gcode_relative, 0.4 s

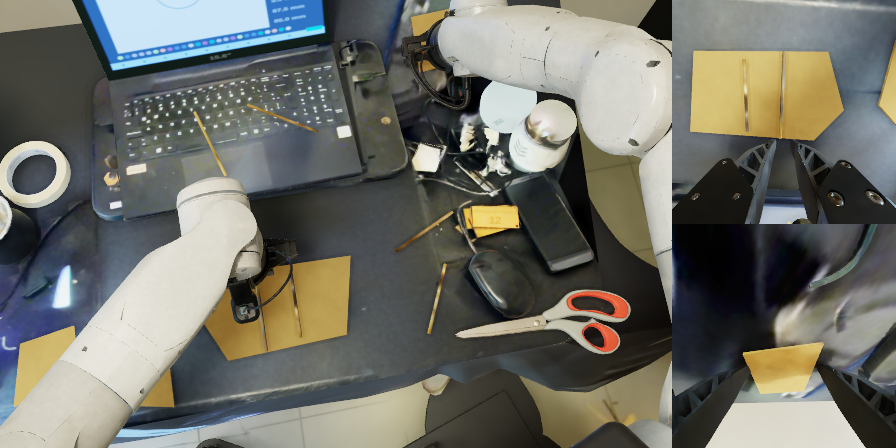R 612 -394 13, 45 -21 -87, 42 91 0, 82. L 433 61 53, 9 -4 -100, 34 94 0, 18. Camera 157 90 965, 28 -17 -94, -53 -85 0

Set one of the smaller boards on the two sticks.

T1 G91 G1 X2.2 Y-1.5 Z3.6 A0.1 B0.1 C0.0 S82.4
T2 G91 G1 X18.2 Y-10.0 Z2.3 A-1.1 B-2.1 C0.9 S24.0
